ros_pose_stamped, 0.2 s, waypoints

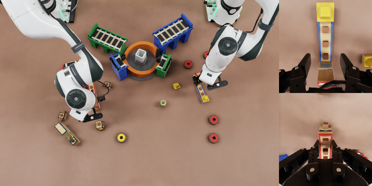R 551 -227 49, -27 -6 -96, 26 -96 -1, 31. L 455 334 64, 0 0 -100, 26 -97 0, 58. Camera 859 22 1059, -33 -1 -94, 0 100 -1
right_pose: {position: {x: 0.5509, y: -0.2271, z: 0.0486}, orientation: {x: 0.982, y: 0.132, z: -0.137, w: 0.011}}
right_gripper: {position: 0.0314}
left_pose: {position: {x: 0.4552, y: 0.3342, z: 0.0643}, orientation: {x: 0.992, y: 0.129, z: 0.002, w: 0.000}}
left_gripper: {position: 0.0579}

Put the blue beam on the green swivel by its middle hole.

right_pose: {position: {x: 0.5515, y: -0.2264, z: 0.0476}, orientation: {x: 0.982, y: 0.133, z: -0.135, w: 0.015}}
right_gripper: {position: 0.0002}
left_pose: {position: {x: 0.4580, y: 0.3351, z: 0.0565}, orientation: {x: 0.992, y: 0.129, z: 0.001, w: 0.001}}
left_gripper: {position: 0.0575}
